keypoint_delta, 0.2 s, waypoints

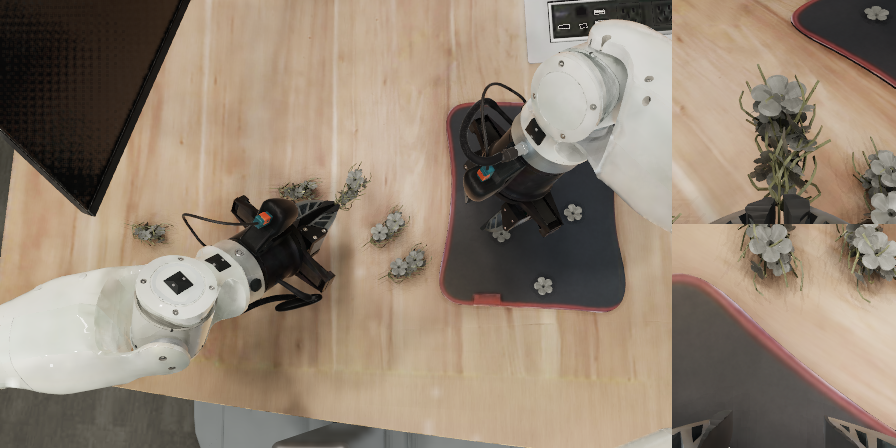R 49 777 204, -38 90 -21, -49 0 87, 33. L -141 768 206, 52 64 56, 74 0 -68, 3. Camera 842, -16 96 24, 99 17 0

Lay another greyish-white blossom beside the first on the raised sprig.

R514507497501499495497499504 L500500500497500503503500497
